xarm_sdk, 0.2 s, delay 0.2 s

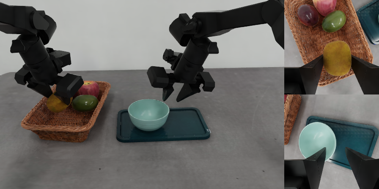R 436 -90 98, 25 29 -92, 26 -94 -23, 41. L 425 227 110, 28 -16 -95, -50 -86 0, 50. Camera -210 29 458, 88 -5 -47, -5 -100 0
right.set_servo_cartesian([435.8, -90.2, 98.1, -166.1, -17.8, 10.9])
right.set_gripper_position(404)
left.set_servo_cartesian([424.9, 226.7, 110.1, -179.9, -19.0, -30.2])
left.set_gripper_position(490)

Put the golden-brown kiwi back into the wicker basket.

right.set_servo_cartesian([445.9, -78.8, 56.1, -166.1, -17.9, 11.1])
right.set_gripper_position(410)
left.set_servo_cartesian([428.3, 223.5, 52.8, -180.0, -18.7, -29.9])
left.set_gripper_position(357)
